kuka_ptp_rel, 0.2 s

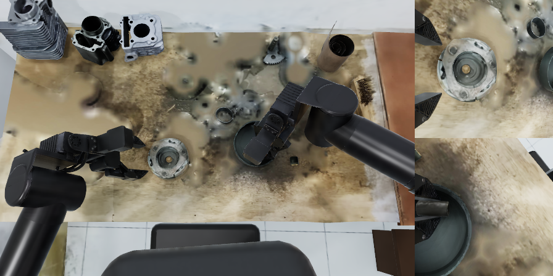R joints -54 -46 78 -96 22 -5 81, 351 -165 30, -19 3 -98, 58 81 -9, 23. L joints 12 31 -6 -124 -32 32 -82, 316 183 56, 8 -49 -87, -99 -17 0, 70. Camera 159 -4 853, 27 1 -96, 2 -100 0

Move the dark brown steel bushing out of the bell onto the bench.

R: PTP_REL {A1 -0.44, A2 -1.47, A3 -0.78, A4 -3.36, A5 -0.99, A6 1.51, A7 1.70}
R: GRIP(7.6)
L: GRIP(69.8)
